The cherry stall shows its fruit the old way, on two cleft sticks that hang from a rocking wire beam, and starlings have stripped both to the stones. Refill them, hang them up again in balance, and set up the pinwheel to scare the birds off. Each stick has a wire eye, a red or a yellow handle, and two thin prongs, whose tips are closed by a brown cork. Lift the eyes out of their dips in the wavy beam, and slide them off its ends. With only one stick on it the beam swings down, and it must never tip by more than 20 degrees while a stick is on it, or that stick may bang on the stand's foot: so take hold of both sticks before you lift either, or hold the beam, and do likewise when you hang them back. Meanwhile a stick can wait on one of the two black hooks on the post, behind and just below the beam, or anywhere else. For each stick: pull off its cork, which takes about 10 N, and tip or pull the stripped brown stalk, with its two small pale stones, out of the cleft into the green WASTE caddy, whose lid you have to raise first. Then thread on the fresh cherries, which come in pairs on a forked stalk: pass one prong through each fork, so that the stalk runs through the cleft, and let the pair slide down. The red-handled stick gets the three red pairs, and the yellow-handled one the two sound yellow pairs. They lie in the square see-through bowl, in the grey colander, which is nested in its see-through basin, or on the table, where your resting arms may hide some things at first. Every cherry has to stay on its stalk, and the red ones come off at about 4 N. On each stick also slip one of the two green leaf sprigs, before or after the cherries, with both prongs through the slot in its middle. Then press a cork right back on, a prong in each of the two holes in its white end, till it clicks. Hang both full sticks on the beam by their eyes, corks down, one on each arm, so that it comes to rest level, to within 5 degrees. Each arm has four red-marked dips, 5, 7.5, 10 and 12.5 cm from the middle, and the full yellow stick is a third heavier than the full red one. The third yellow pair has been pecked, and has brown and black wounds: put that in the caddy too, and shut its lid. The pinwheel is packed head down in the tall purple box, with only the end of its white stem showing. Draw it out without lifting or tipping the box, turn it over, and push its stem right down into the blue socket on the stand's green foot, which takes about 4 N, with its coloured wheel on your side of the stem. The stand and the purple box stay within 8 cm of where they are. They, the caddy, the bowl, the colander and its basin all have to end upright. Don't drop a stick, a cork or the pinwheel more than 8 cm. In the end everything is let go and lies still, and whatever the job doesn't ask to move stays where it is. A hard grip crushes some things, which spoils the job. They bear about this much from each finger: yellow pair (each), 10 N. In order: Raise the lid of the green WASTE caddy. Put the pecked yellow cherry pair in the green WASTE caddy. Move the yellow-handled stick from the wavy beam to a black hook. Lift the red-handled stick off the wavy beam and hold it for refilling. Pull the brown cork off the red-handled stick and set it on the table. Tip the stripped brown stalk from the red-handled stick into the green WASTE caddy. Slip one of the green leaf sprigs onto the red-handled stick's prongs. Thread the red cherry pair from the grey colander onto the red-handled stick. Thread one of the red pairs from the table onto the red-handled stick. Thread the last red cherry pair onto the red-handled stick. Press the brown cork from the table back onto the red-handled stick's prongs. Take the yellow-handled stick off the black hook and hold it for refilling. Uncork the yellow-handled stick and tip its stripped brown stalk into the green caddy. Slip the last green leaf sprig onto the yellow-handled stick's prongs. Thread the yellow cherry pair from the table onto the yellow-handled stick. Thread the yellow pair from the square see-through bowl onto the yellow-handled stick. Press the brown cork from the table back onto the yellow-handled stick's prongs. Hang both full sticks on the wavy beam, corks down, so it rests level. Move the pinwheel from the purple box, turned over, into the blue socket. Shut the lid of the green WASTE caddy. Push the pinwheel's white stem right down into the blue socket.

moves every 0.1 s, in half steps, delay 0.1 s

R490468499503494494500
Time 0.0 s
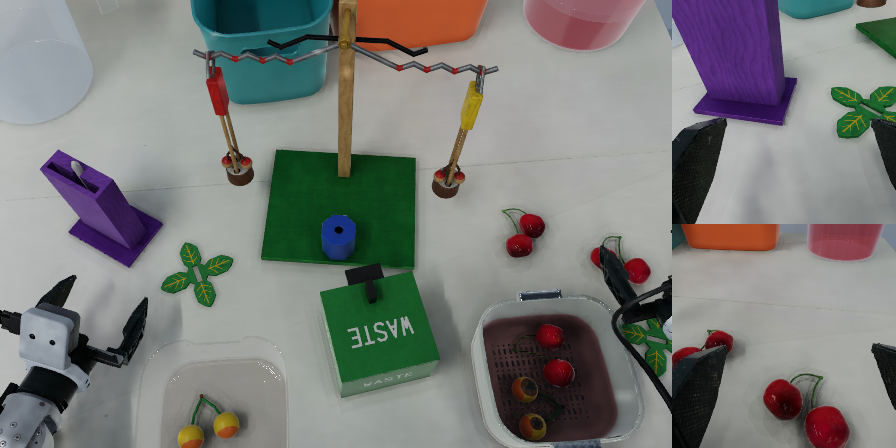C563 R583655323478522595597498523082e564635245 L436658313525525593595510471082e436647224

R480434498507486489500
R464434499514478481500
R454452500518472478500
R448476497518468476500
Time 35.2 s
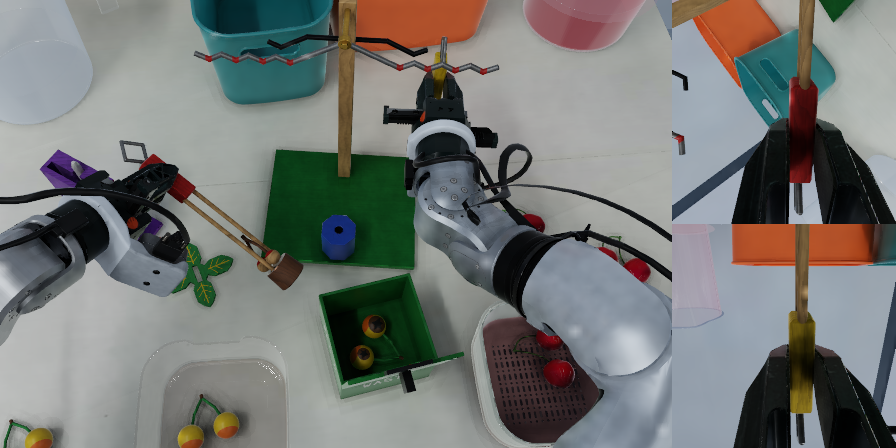C563 R529620358509518598400502509012e547595278 L461627328543550575445580478012e418610254

L498506482476500456490
L496504482476498456490
L496504482476498456490
L496504482476498458490
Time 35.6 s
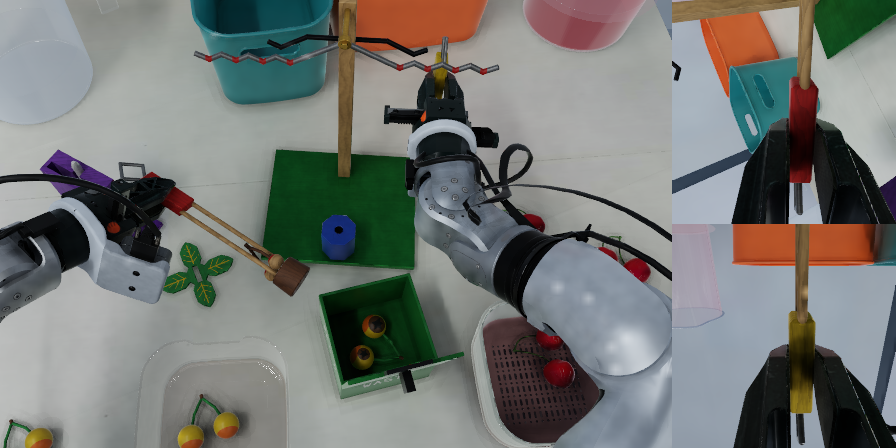C563 R529620358509518598400502509012e547595278 L461629325554549568466587464012e417612252

L496504482476498458490
L496504482476498458490
L496506482476498456490
L498506482476500456490
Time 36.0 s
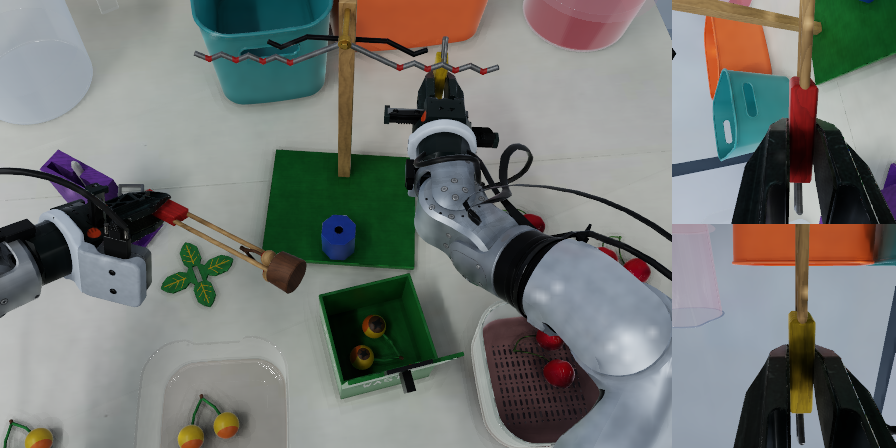C563 R529620358509518598400502509012e547595278 L460630321564545562487586451012e417614250

L500504482476500456490
L498502482476500456490
L498504482476498456490
L498504482476498456490
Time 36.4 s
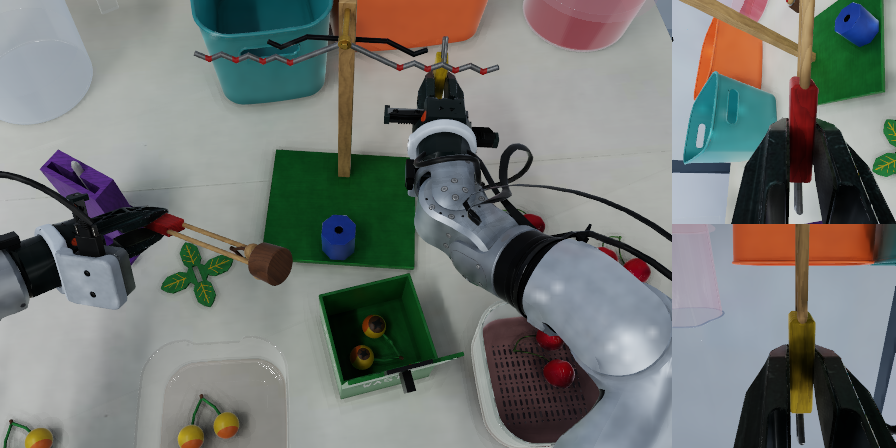C563 R529620358509518598400502509012e547595278 L460631318574537556508578438012e417617249

L496504482476500456490
L497498488485500468490
L497498488486498473490
L495500488484498472490
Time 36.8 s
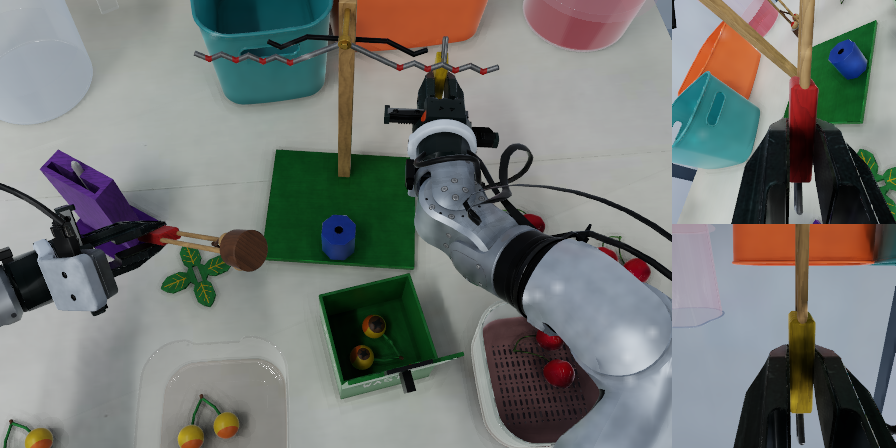C563 R529620358509518598400502509012e547595278 L459632316580528553523568430012e417620247

L497502486484500472490
L497502488485500470490
L495504486483498468490
L495504488485498470490
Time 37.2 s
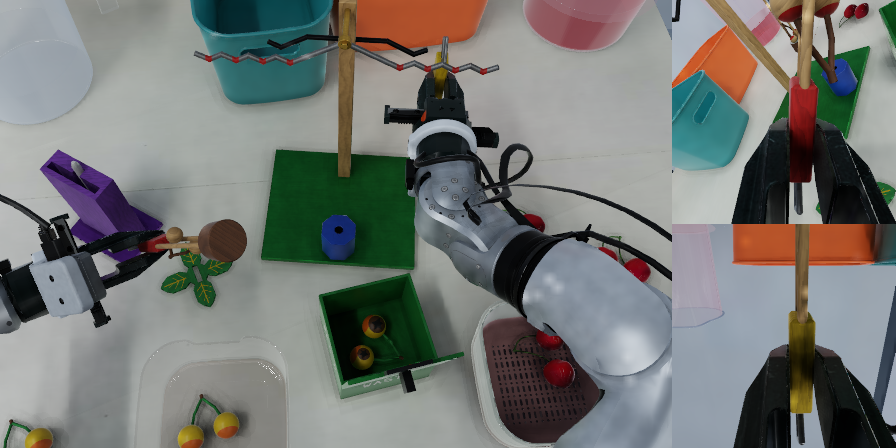C563 R529620358509518598400502509012e547595278 L459633314584520551533556424012e417622246

L497498494490498481490
L496498498495498489490
L496500498
hold
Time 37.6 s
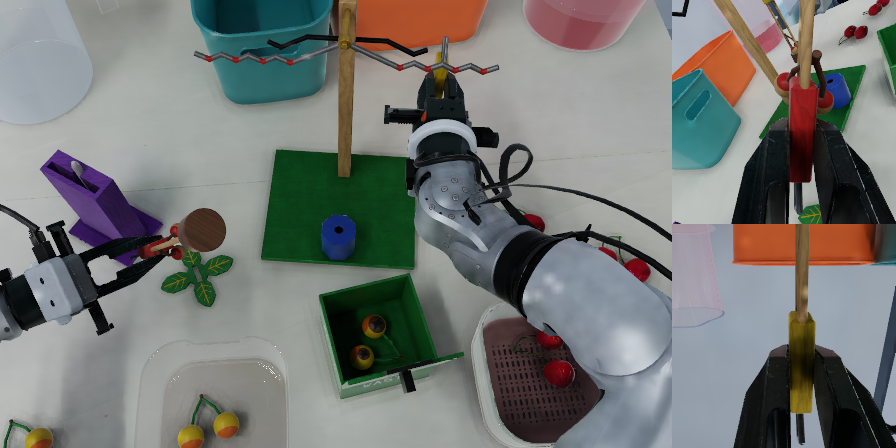C563 R529620358509518598400502509012e547595278 L459633313585515550537551422012e418623245

hold
hold
hold
hold
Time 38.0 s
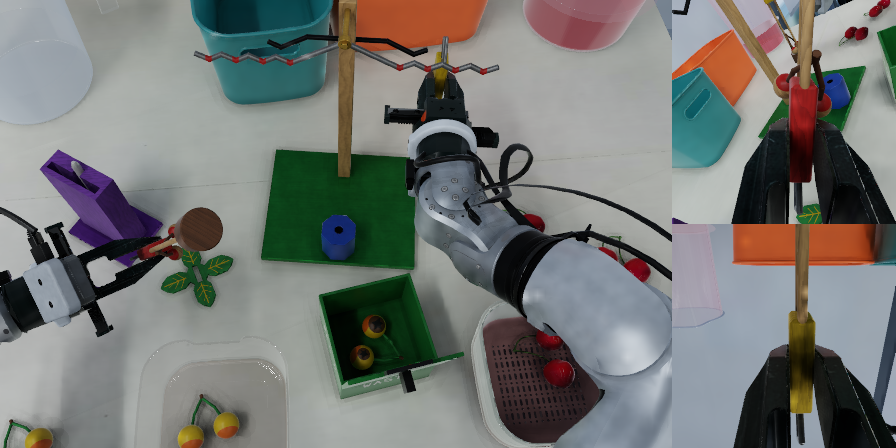C563 R529620358509518598400502509012e547595278 L459633313585515551538550422012e418623245

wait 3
R500500502
R500498502
hold
hold
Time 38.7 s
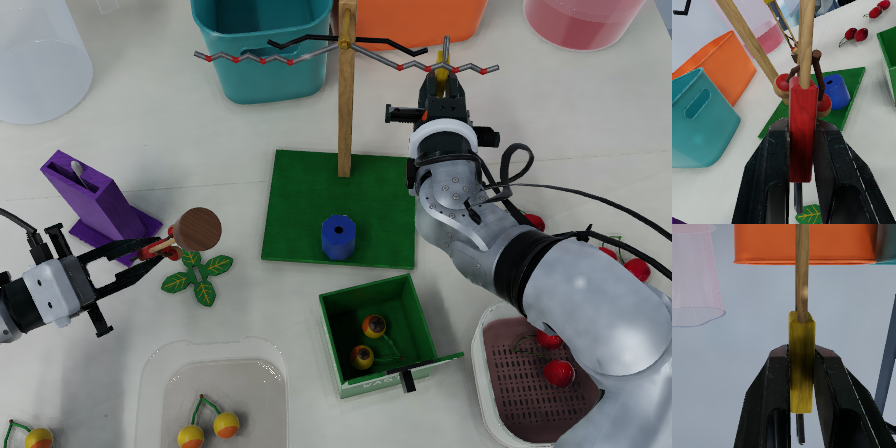C563 R530620358509518598400502509012e547595278 L459633313585514551538550422012e418623245

R490500501
R482500502
R478498502
R478496502
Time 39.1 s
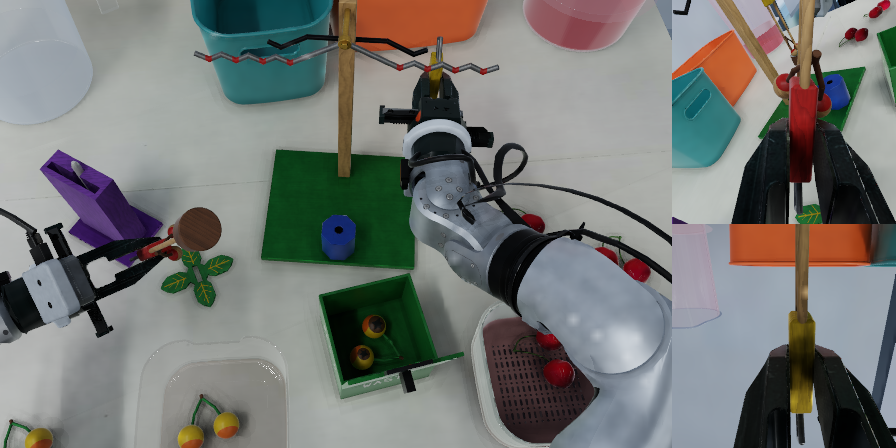C563 R527621358509518598400502508012e545595279 L459633313585514551538550422012e418623245

R478498502
R476500502
R484500503
R488502503
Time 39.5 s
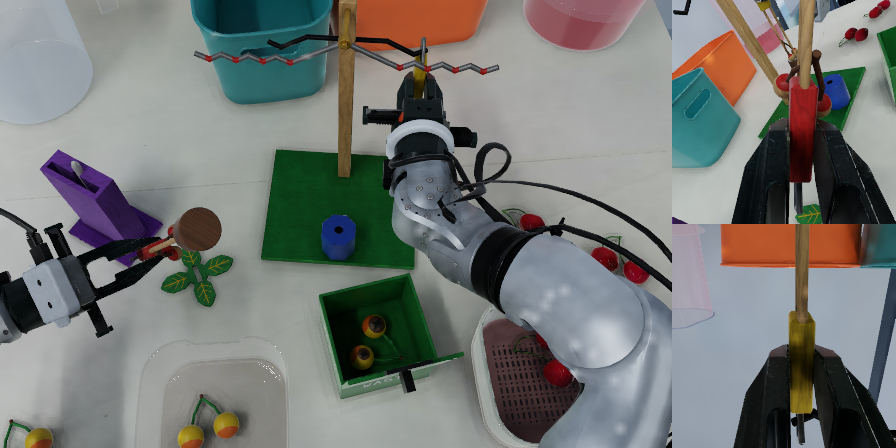C563 R523621358508518598400503508012e543595280 L459633313585514551538550422012e418623245

R490506501
R490508501
R494510501
R498512502
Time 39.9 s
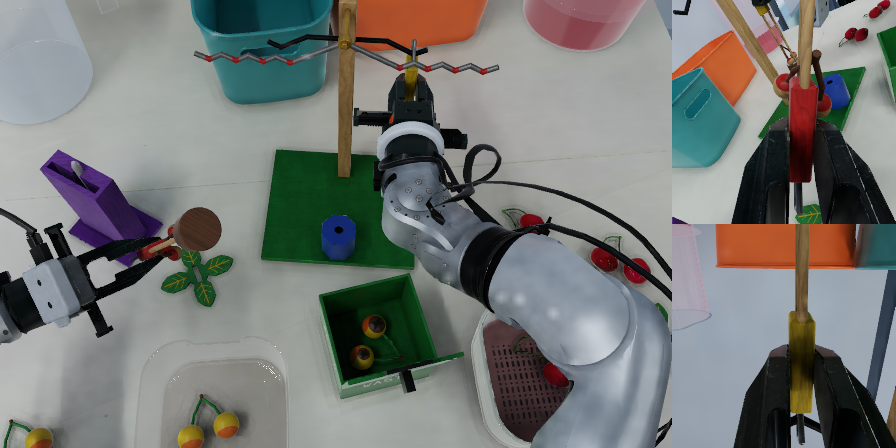C563 R522622358509518598400503508012e542596281 L459633313585514551538550422012e418623245

R498514500
R498508500
hold
hold
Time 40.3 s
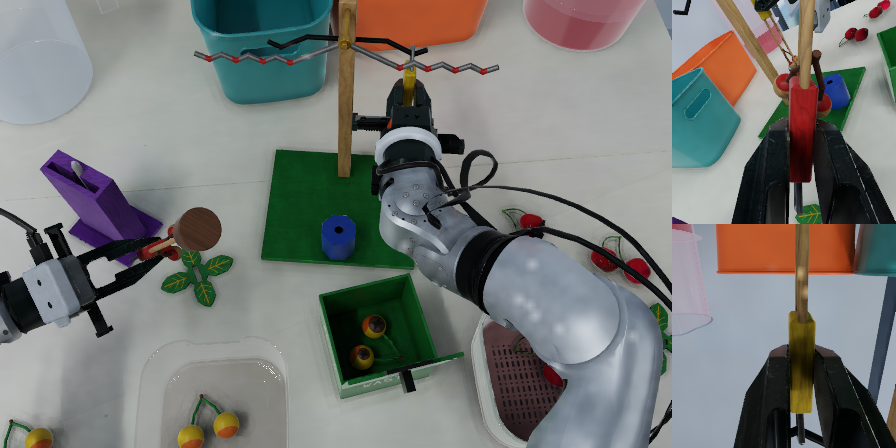C563 R522624358509518598400502509012e541597281 L458633313585514551538550422012e418624245

hold
R498500500500500500530 L516506501
R498500500500500500530 L534512503
R500500500500500500522 L548520504
R500500500500500500505 L552524503
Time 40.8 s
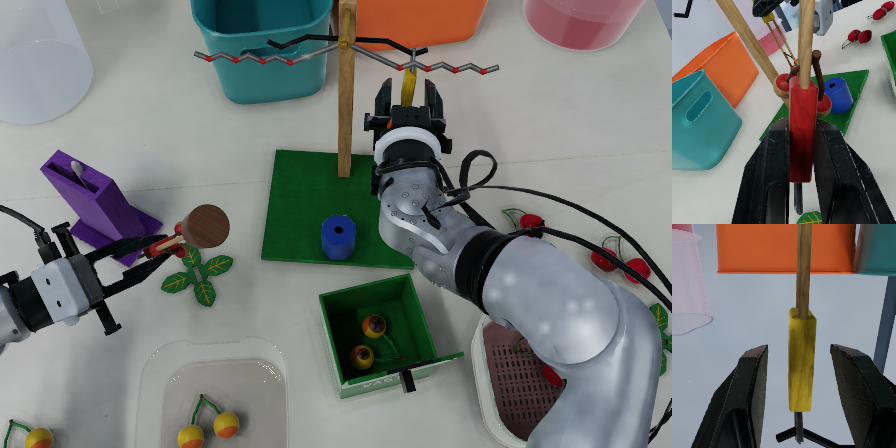C563 R522624358509518598400502509039e542597281 L462634314585514552539550423012e418624245

R497496472498490500500 L546522502
R493490441494480499500 L542516502
R489488419490472499500 L538514501
R483498440492478499500 L528510501
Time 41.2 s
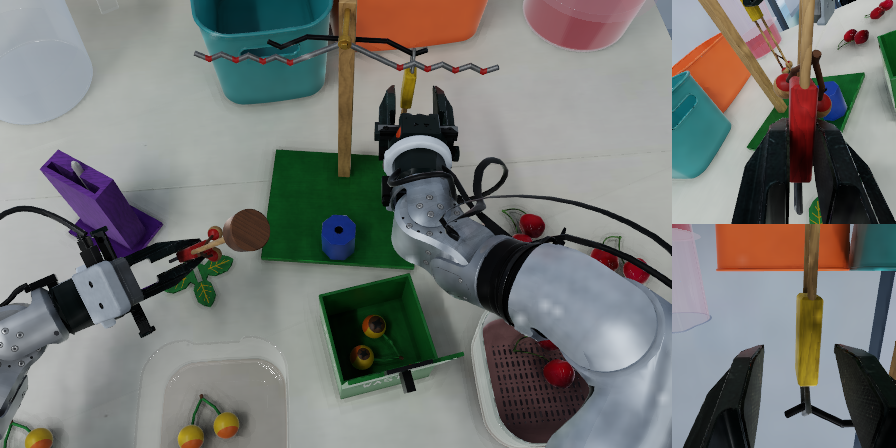C563 R523621351502520598400501502040e547594278 L469636314584514552539549422012e419626246

R477500440486480503500 L516506499
R474492433482480504500 L510502499
R480486430479482506500 L508500499
R472492433469486511500 L508500499
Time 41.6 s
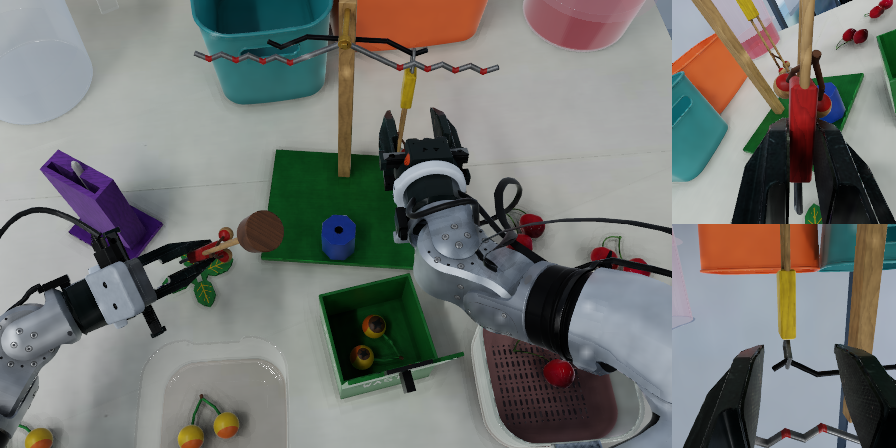C563 R520618342491526596400498492040e554588271 L470637314584514552539549422012e420627247

R466488437461490514500 L508500499
R461478438454492518505 L506500499
R460480436452492520505
R462482436452494520505
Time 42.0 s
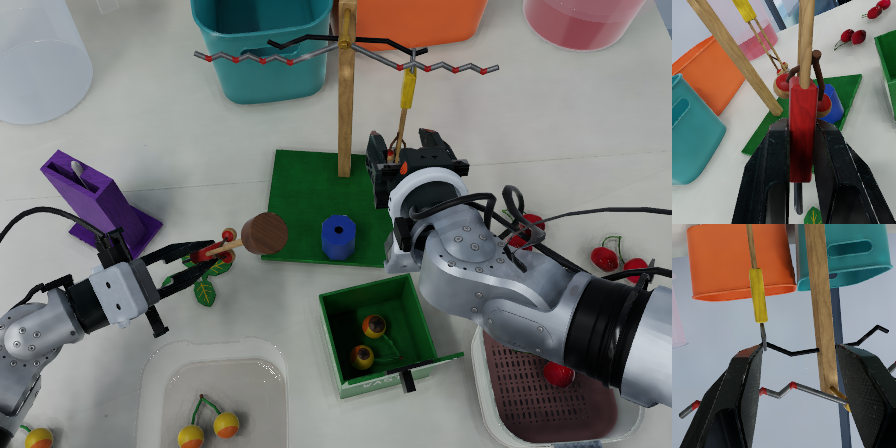C563 R515613332484544588402486489044e557582265 L471637314585515551538550422012e420627247

R464482436452496520500
R465478439452496522500
R465474441454496522500e499490492
R465472441454496522500e496492498
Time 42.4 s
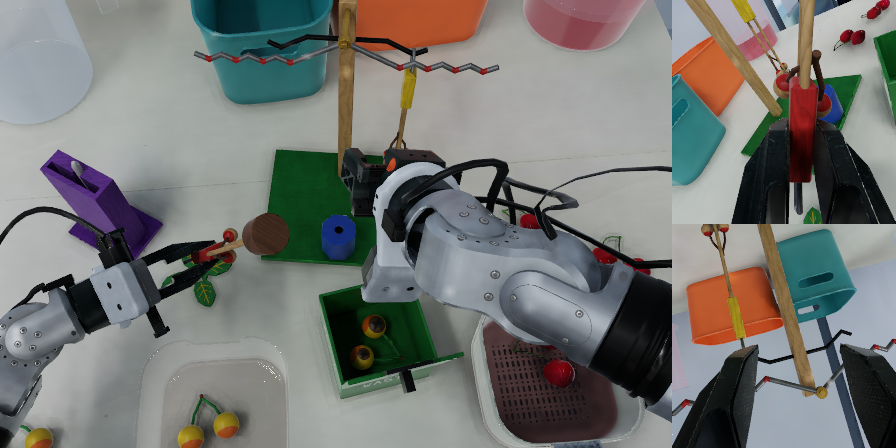C563 R510608323477563574404473494046e557578262 L471637314585515551538550422012e420627247

R463466440456496522500
R463466438456494522506
R462464436456494522506
R463466438454494522505
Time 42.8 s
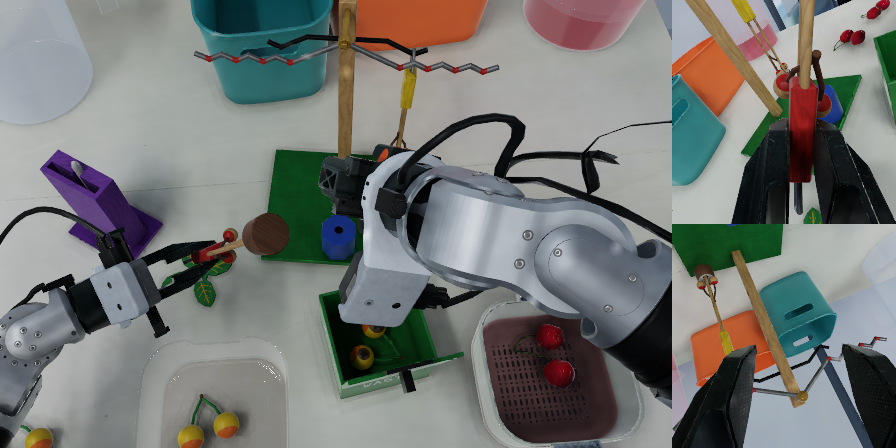C563 R505602314468576557408461501051e555576261 L471637314585515551538550422012e420627247

R461466438456494522500
R474476457468496517500
R475480462472496516500
R475484464473496514500
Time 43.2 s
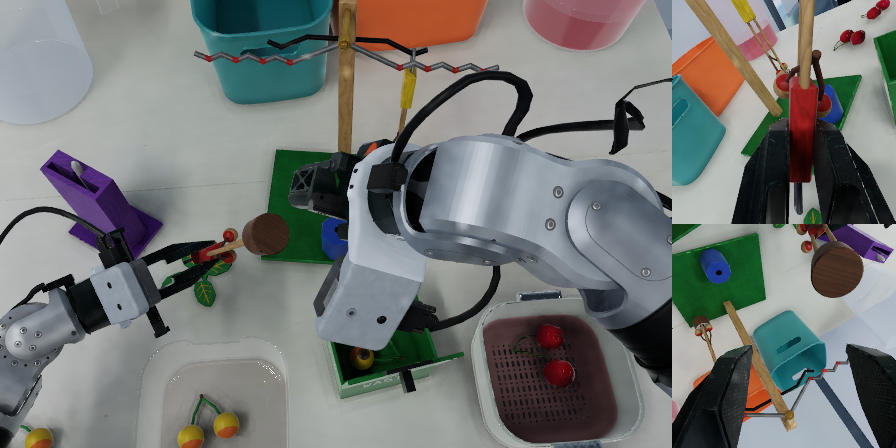C563 R501598306460582541412453509053e553573261 L471637314585515551538550422012e420627247

R471482461473496514500
R480488474481498510500
R483502486487498507500
R482512494492498503500
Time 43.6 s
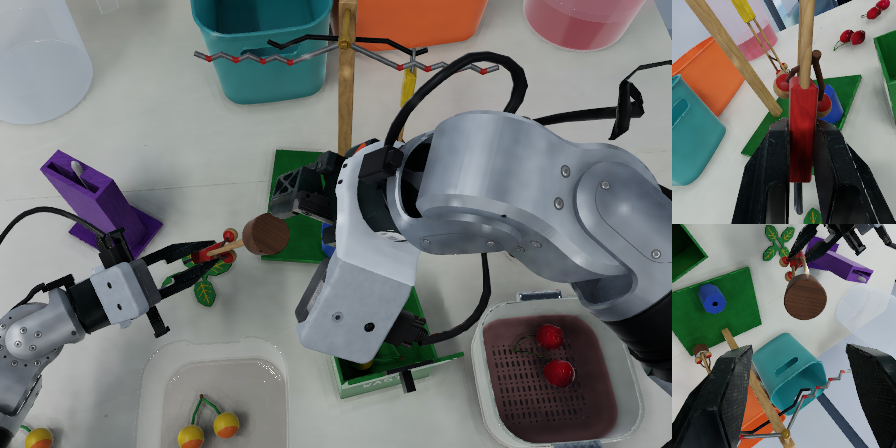C563 R497596302455583532415449513053e552573262 L471637314585515551538550422012e420627247

R480516496492498503500
R482518496492498503500
R484518497494498503500
R486520497494498503500
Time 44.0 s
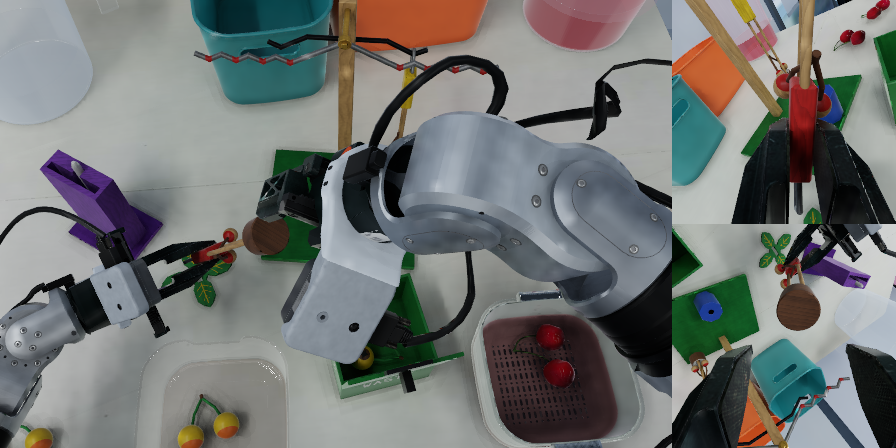C563 R495598302454583530416448514053e551573263 L471637314585515551538550422012e420627247

R486520499494500503500
R490516501494500501500
R494512499
R498508500
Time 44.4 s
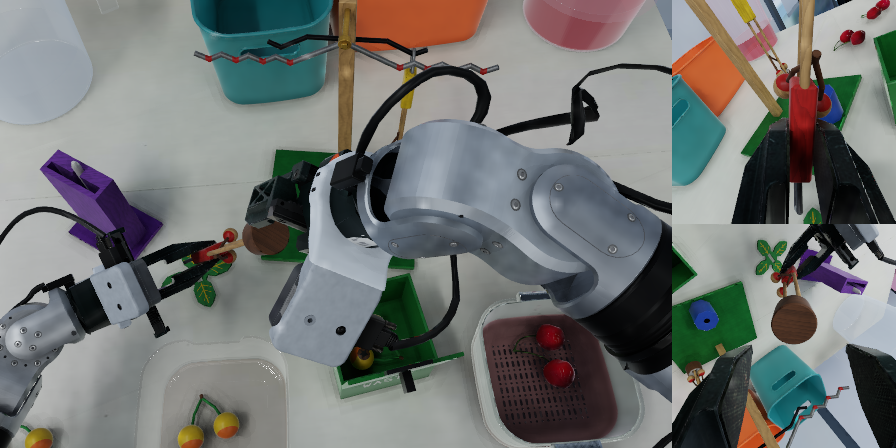C563 R493600302453583528416448514053e550573263 L471637314585515551538550422012e420627247

R500506500
R500506500
R500506500
R498504500
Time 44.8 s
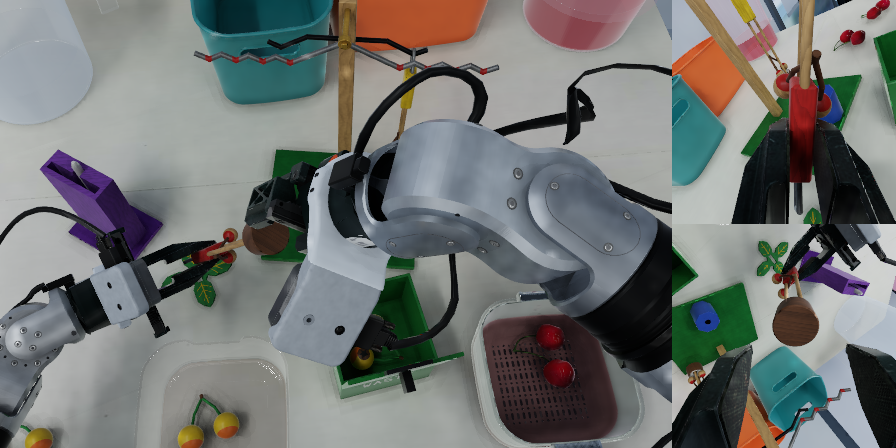C563 R493600302453584528416448515053e550573264 L471637314585515551538550422012e420627247

hold
hold
hold
R486522503
R473542510
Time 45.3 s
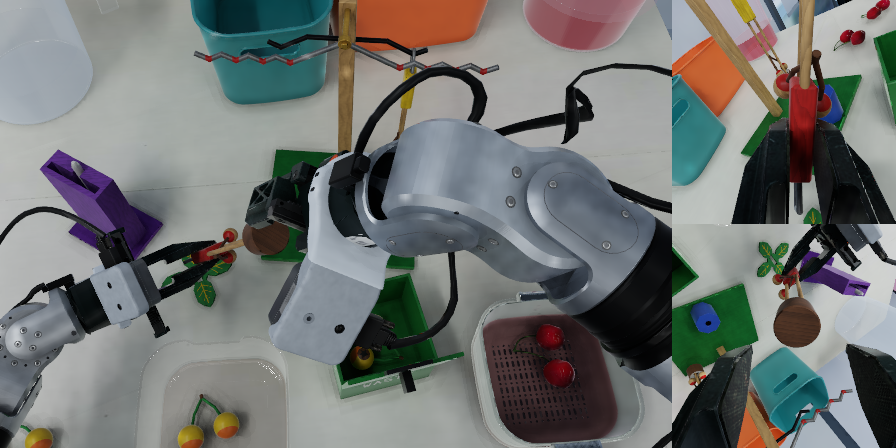C563 R492601302452583527417447515053e549573265 L471637314585515551538550422012e420627247

R471552513
R474546516
R485526511502500500460
R495510508502502500460
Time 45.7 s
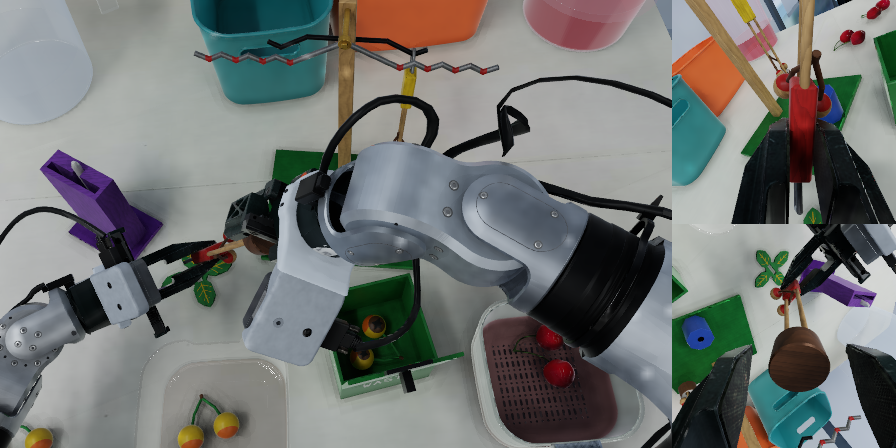C563 R487610304452584526416448515040e547574267 L471637314585515551538550422012e420627247

R500500504504500500472
R502500502502500500482
R502500500502500500482
R502498500502500500482
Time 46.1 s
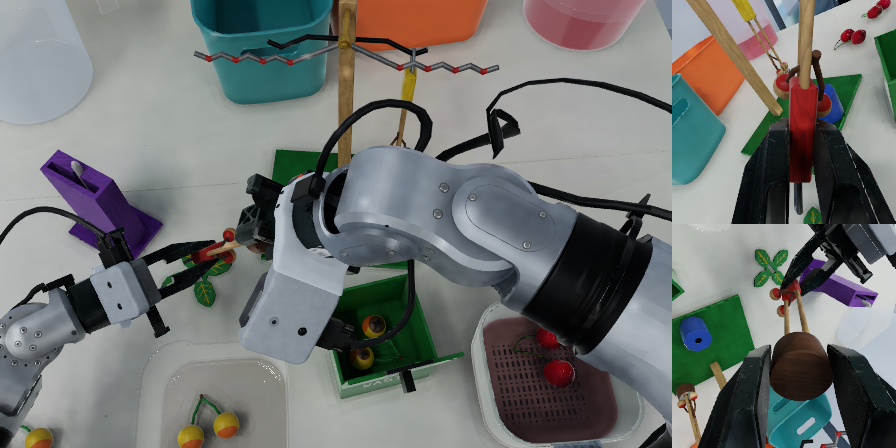C563 R487610304452584526416447515032e547574267 L471637314585515551538549422012e420627247

R506490497 L500500500500500504490
R512480495 L498500500497496508490
R517472491 L498502500497496510490
R517466491 L496506502495494510490
